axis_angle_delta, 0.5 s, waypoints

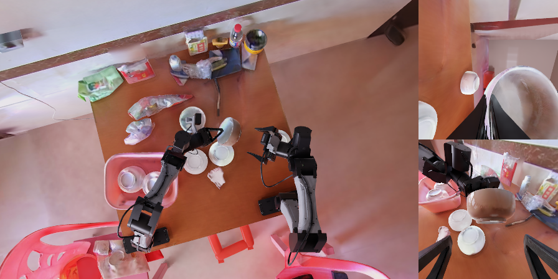R 285 -235 252, 51 76 -39, 83 -55 0, 92. L 365 -124 168, 13 -96 -24, 3 -24 97, 7. Camera 255 -58 1461, 7 -1 -100, -27 -96 -1

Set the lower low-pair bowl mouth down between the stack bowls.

right position: 0.0 6.4 1.2; rotation: 0.91 -0.37 0.17 16.2; gripper: 8.6
left position: -1.8 4.1 3.2; rotation: -0.68 0.73 0.09 18.5; gripper: 0.0
